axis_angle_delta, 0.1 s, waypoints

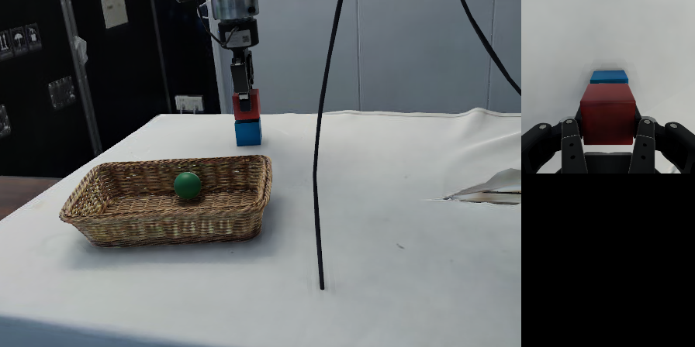R 625 -280 85, -2 0 -100, 21 -98 0, 50. Camera 244 770 388, 31 -87 -38, -95 -29 -9

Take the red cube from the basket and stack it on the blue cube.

position: 0.1 -0.2 -0.6; rotation: 0.28 -0.67 -0.69 0.8; gripper: 8.7
